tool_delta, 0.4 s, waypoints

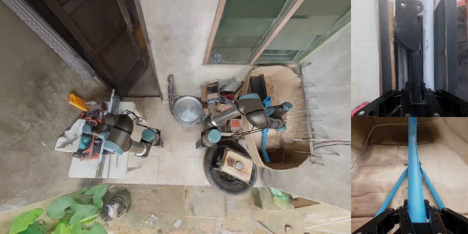R 931 1281 359, 0 98 -21, -100 1 2, 38. L -720 1281 232, 0 100 0, -100 0 3, 28. Camera 1351, -1 95 32, 100 1 0

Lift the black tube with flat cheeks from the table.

R500501499500500500462 L500500500500500500501
